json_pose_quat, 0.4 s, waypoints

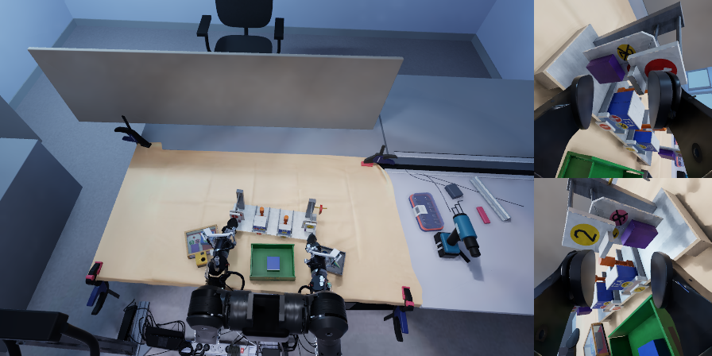R 317 -169 136, 96 4 -28, -23 -43 -87, 46. L 368 161 133, 96 -7 -26, 21 -44 87, 47. Camera -143 1 1255, 55 2 -83, 5 -100 1
{"right": {"position": [0.317, -0.169, 0.136], "rotation": [0.336, -0.682, 0.416, -0.498], "gripper": 0.046}, "left": {"position": [0.368, 0.161, 0.133], "rotation": [0.344, 0.686, 0.402, 0.500], "gripper": 0.047}}

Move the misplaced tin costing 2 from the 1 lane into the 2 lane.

{"right": {"gripper": 0.047}, "left": {"position": [0.339, 0.150, 0.138], "rotation": [0.314, 0.714, 0.358, 0.514], "gripper": 0.072}}
